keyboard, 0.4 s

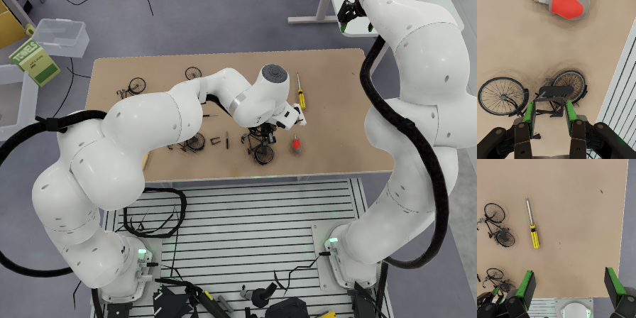R 384 721 790, -1 100 1, 100 1 4, 81. L 92 945 511, 0 100 -1, 20 -1 -98, 35. Camera 1028, 0 91 41, 100 0 0

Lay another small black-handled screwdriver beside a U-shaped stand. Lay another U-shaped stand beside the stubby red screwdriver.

R> d8 r5 w1 L> d58 f50 w5 x35
